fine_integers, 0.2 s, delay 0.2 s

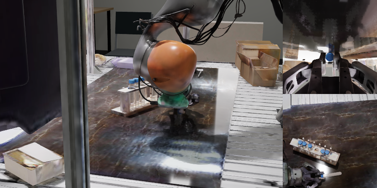R 413 -10 15, 2 -83 -55, 100 3 0, 18. Camera 248 1313 434, 21 -94 -28, -98 -22 0
41269,-1017,1484,15978,16441,-8606,1826

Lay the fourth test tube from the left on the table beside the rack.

41279,-993,1451,15981,16455,-8587,4559
